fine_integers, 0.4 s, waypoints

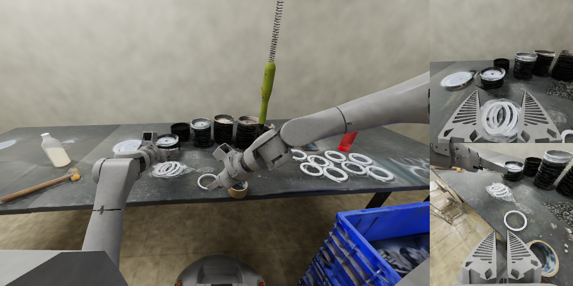R 242 37 95, 42 45 -79, 73 -68 0, 29. L 436 278 144, 91 0 -42, 0 -100 -1, 119. Base. Camera -232 24 567, 87 0 -50, 0 -100 -1
24190,3700,9479,-25180,-10976,-8697,2884,43579,27813,14427,-26417,74,-16849,11855,0,0,0

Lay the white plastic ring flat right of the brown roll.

24156,3699,9417,-25126,-11048,-8504,2940,43657,27850,14495,-26416,73,-16849,11858,1933,559,0
